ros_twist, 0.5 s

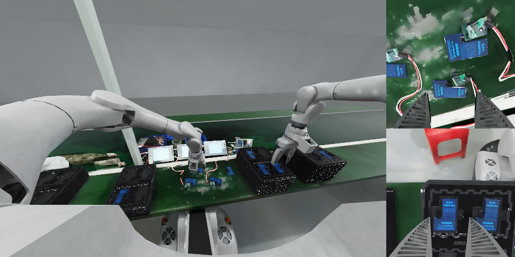R 222 -490 168, 0 0 -100, -12 99 0, 66. L 290 -6 50, 32 -7 -95, 20 98 0, 85. Base. Camera -239 25 654, 88 -1 -48, -1 -100 0

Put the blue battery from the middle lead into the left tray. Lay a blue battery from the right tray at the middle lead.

right_twist: {linear: {x: 0.000, y: 0.000, z: 0.000}, angular: {x: 0.00, y: 0.00, z: 0.00}}
right_gripper: {position: 0.066}
left_twist: {linear: {x: 0.000, y: 0.000, z: 0.000}, angular: {x: 0.00, y: 0.00, z: 0.00}}
left_gripper: {position: 0.085}
cmd_vel: {linear: {x: 0.030, y: -0.001}, angular: {z: -0.006}}
